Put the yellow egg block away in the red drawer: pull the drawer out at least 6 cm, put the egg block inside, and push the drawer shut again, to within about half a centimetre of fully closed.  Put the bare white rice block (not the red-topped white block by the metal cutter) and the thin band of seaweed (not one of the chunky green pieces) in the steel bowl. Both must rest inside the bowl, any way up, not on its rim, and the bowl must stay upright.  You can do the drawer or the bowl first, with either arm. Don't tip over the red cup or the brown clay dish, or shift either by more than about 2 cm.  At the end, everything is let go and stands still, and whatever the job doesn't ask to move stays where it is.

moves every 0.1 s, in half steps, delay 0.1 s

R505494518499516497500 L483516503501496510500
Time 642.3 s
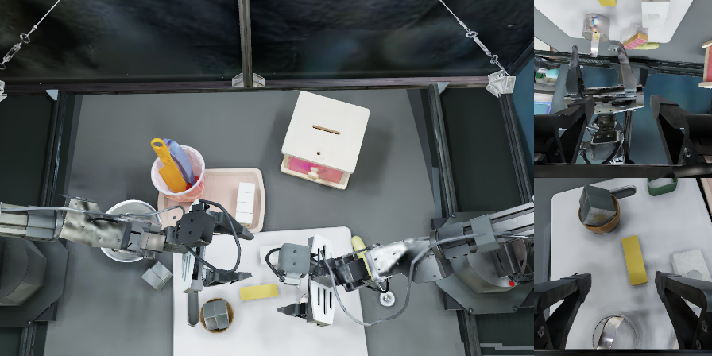C569 R510729280434574491493481402062 L497710294591541493503511599061

R508490534499532494500 L468532505503492521500
R511482545502538494500 L454542508505490529500
R509476549508536496500 L447538504505490532500
R506472545505538496495 L439540505504490534500
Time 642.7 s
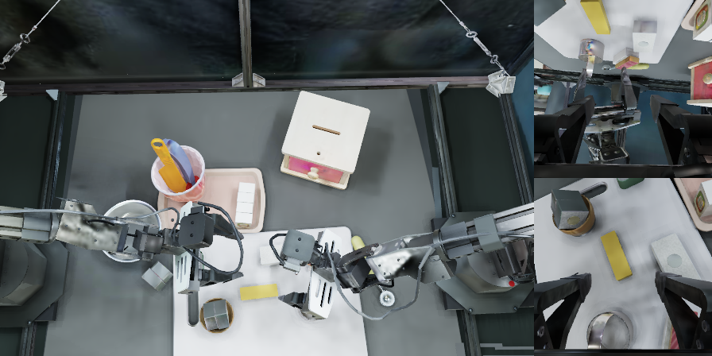C569 R513730286437578502472480406062 L492717295585553498497509600061

R504472545503540499495 L433542504503490535500
R504472545501542498500 L428540503503490535500
R504474545501540498500 L424538503505490537500
R498476528500526500500 L450522500503494524500
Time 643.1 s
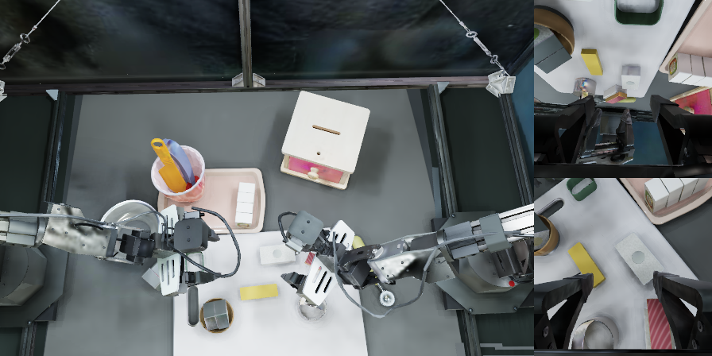C569 R515728295444580519448483416058 L480725296571571504488506599061

R497476529500528500500 L450520500503496524500
R500478536498536499500 L437522501503494528500
R504480545499544497500 L428524500502494530500
R506484549498544496500 L431522495502496530500
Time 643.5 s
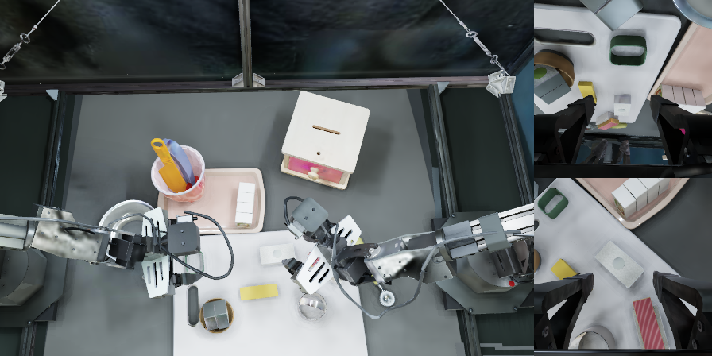C569 R517726301450582529432485428058 L470730297557581508484502599061

R507488555499544494494 L456512497501498517500
R506490557498546496495 L479504498500500507500
R509492556499546494495 L496498499
R510494554499546494500
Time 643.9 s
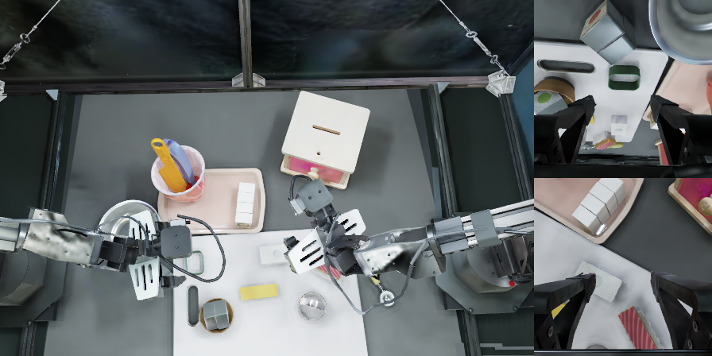C569 R520726309463584540415487449053 L463732296549587509482500598061

R509494556499546494500
R509494559499546494500
R509496559499546494500
R510500557501546496500
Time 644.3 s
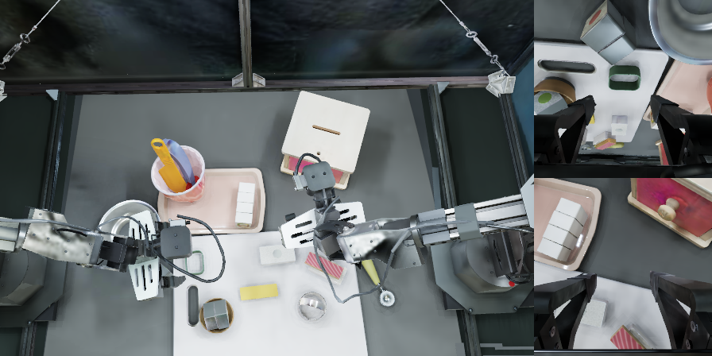C569 R522726318479586547404492473051 L463732296549587509482500598061

R509502552501546496500
R509504549499546494500
R502498533499530497500
R502500530499528497495
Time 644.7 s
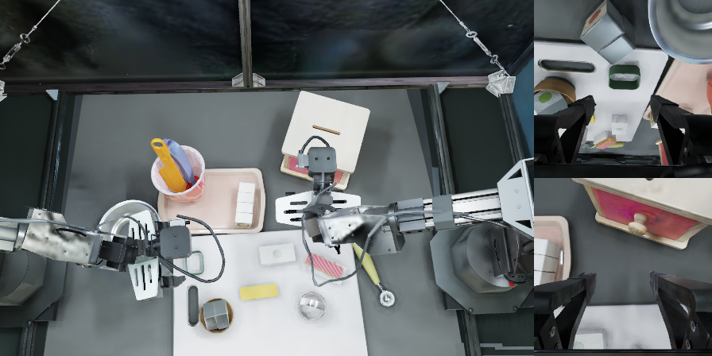C569 R525728327496587550400496499051 L463732296549587509483500598061

R501500527501528498495
R503502528501530498500
R500498522501520498500
R499496516500516500500
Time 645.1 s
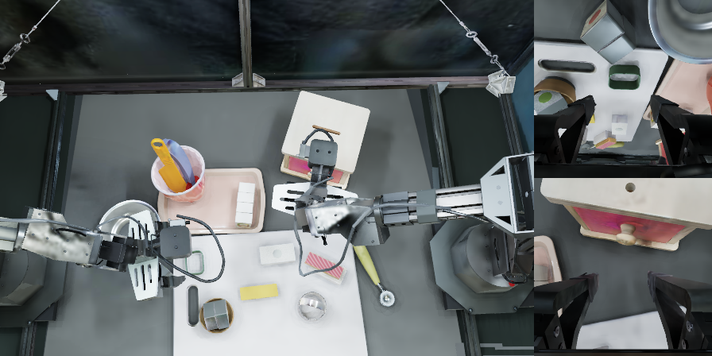C569 R526730330506587550401498514047 L463732296549587509483500598061

R499498516500516500500
R500498519502518501500
R498500521503518499500
R498498521501518498500
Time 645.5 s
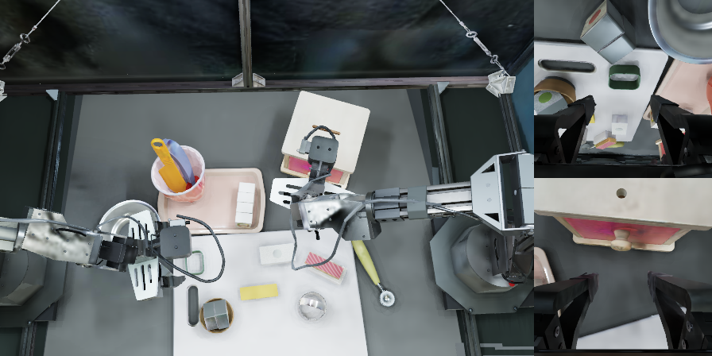C569 R527731332511587549403500523047 L463732296549587509483500598061

R497496515500514500500
R497492512501510503500
R494492508502506504500
R493490507
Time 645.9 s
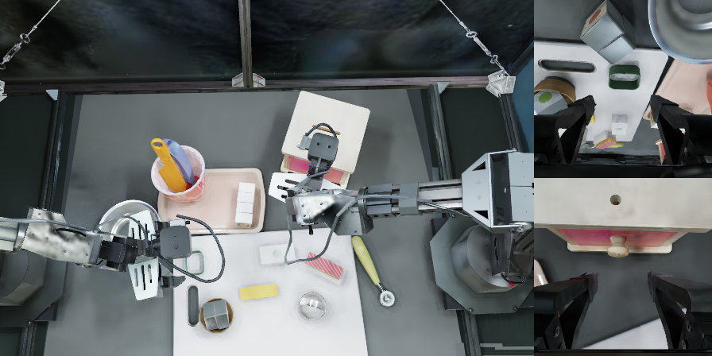C569 R527732334516587547404502529047 L463732296549587509483500598061

R493490507
R493490507
R494490506
R494490506
R494490506
R494490506
R494490506
R494490506
R494490506
R497494505
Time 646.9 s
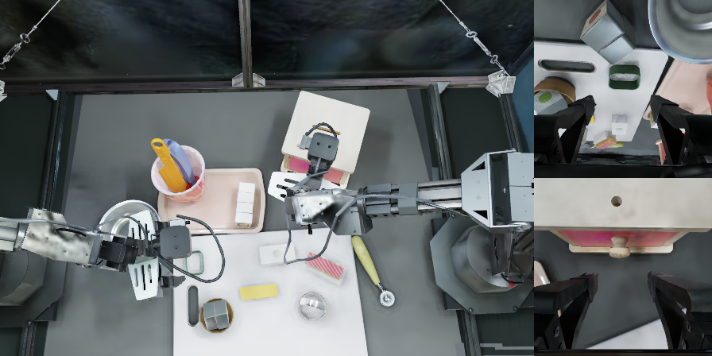C569 R527732334516586548405501530047 L463732296549587509483500598061

R499496504
R501496503
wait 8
L511528502500506500500
L518556505500512500500
L513556509502510501500
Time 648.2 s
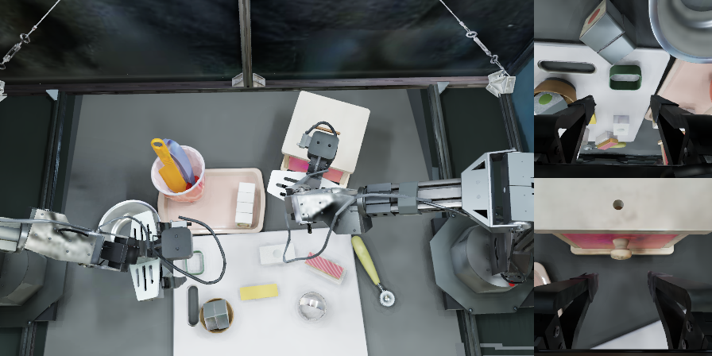C569 R527732334516586548405500530047 L464734296550586508486500599061

R503514517 L512552508
R508532534 L512556503
R511538538 L511550502
R515542532 L508542503
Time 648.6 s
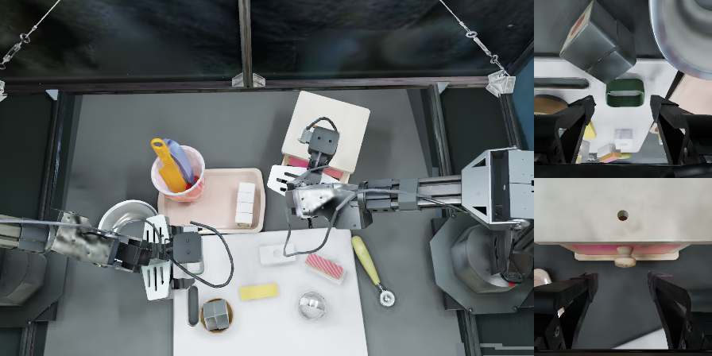C569 R527733338514586548405498531047 L467743296550586506488499599061

R512534518499498494492 L504528505
R509528508499498494492 L502516504
R509522501499498494466 L498510503499500502470
R508518498499498494469 L496510502499500504470
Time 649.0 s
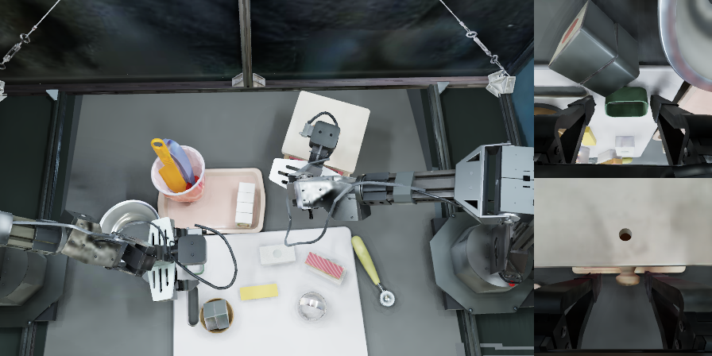C569 R527736342514586548405498532034 L468746296551586506489500599056

R508514498499498494482 L495510504499498504481
R508514498499498494486 L494510506499498504485
R508514498498498496486 L495510504501498503486
R507516497498498496486 L496510507501498503486
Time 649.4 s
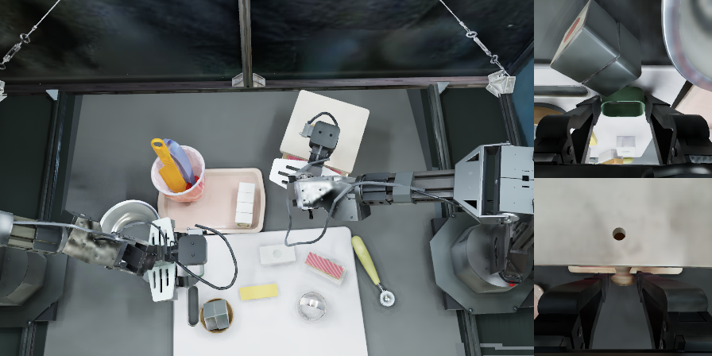C569 R527736342514586548405498531024 L469747296551586505489500599046

R503516488 L494486506
R501518477 L494460506
R496520462 L488434507
R494520448 L490416508
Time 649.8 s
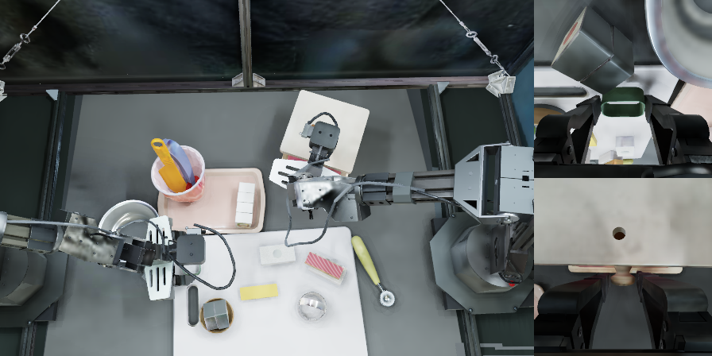C569 R527736341514586549405498531024 L467744297548587506491498600046

R492520447 L491422511
R488520435497498493490 L490428512
R485520425497498493490 L487430513
R481520416496498495490 L494450508
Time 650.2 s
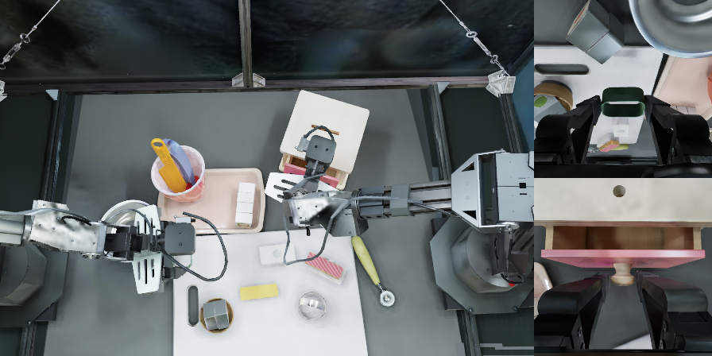C569 R525736334514586549405497531024 L464732298548587506489499599046

R482522414496498495490 L501472506
R486520426496498495490 L506488502
R491520434496498495490 L508490503
R495518453 L508490503
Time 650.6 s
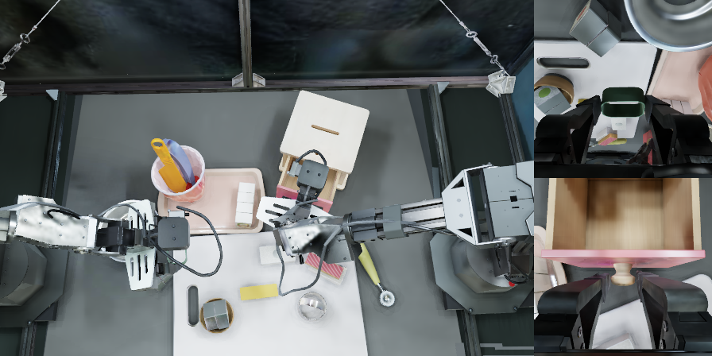C569 R521736323514586549405497531024 L462728299548587506489499599046

R499518466496498495490 L508490503
R502518475496498495514 L508490503
R505518482499498494511 L508492503
R504516483499498494508 L508492503
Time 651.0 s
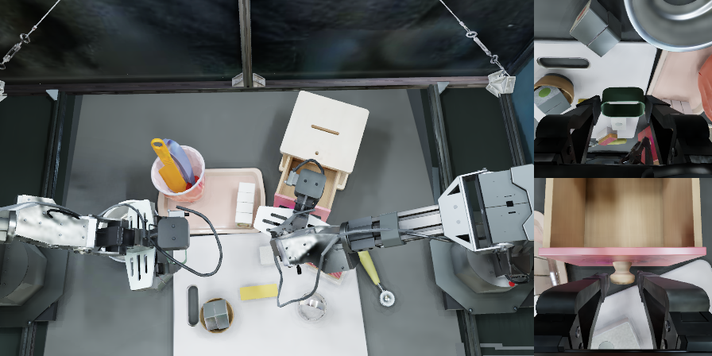C569 R520737319514586548405498531030 L462728299548587506489499599046

R502512489 L508492503
R503512492 L508492503
R500508493 L508492503
R497490483 L508492503
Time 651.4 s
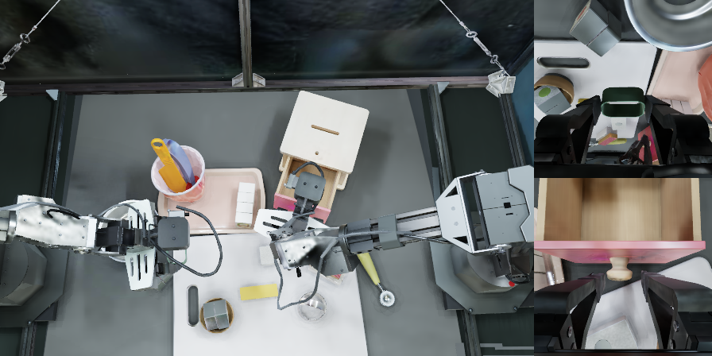C569 R521738318515586548405499531034 L462728299548587506488499599046

R494474472 L506494502
R492458468498498499508 L504496501
R492448473500496500508
R493450478499496502505
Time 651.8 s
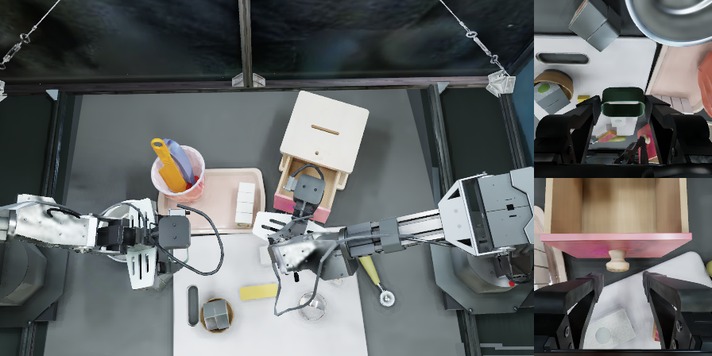C569 R520733315516586548405500532039 L463727299549587506488499599046

R495458482
R495472485
R494476487
R494478487
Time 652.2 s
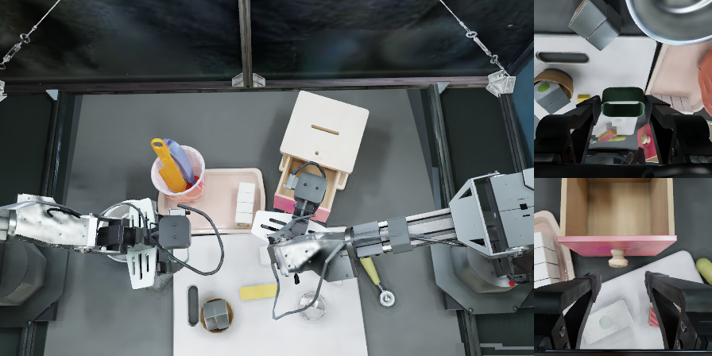C569 R520727314516586548405500532041 L463727299549587506488499599046

R494478487
R494480487
R494480487
R493480488
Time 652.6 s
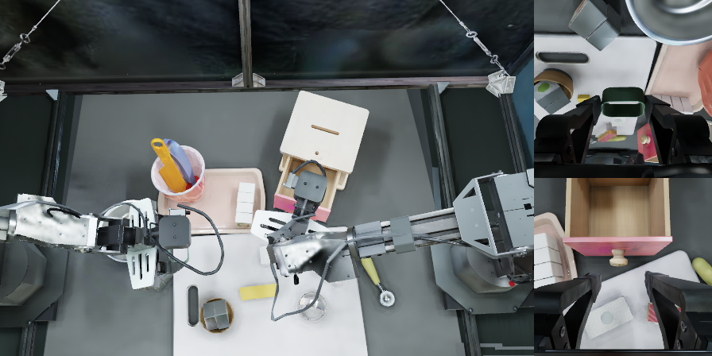C569 R520724313516586548405500532041 L463727299549587506488499599046

R495482489
R497488491
R497494491
R495496489
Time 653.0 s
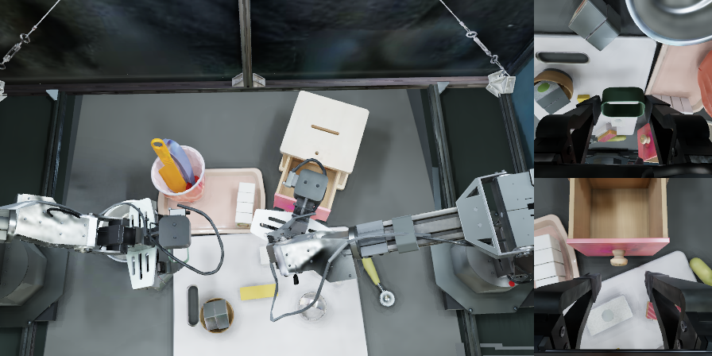C569 R520722313516586548405500532041 L463727299549587506488499599046

R495496489
R497498491
R496498492
R496498492
R496498492
R496498492
R496498492
R497498491
R496498495
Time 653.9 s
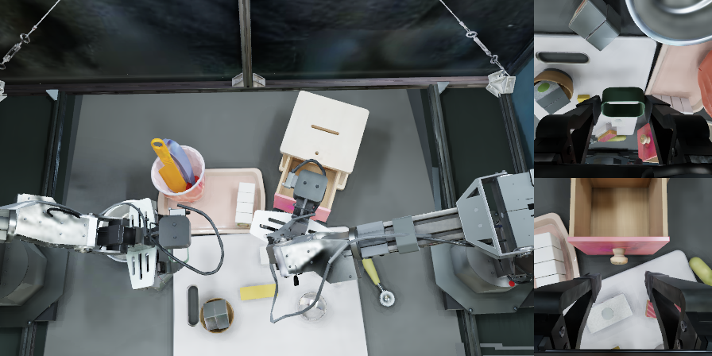C569 R519721312516586548405500531041 L463727299549587506488499599046

hold
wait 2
R495500489499484497500 L475502510500502500490
R487500480498468496500 L447504518
R485500476497462498500 L426506528499504502490
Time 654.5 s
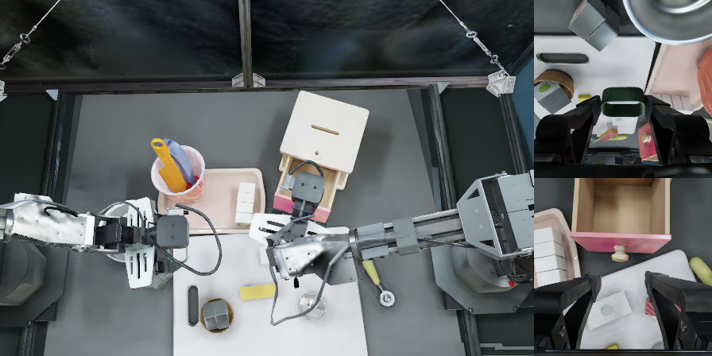C569 R518721311514587548403501526041 L462726300550586506490499599046

R489500481497466498500 L416510529
R494502484499470497500 L414512529498502503490
R494504484499470497505 L413516527
R494504484498468496505 L413518527496502502490
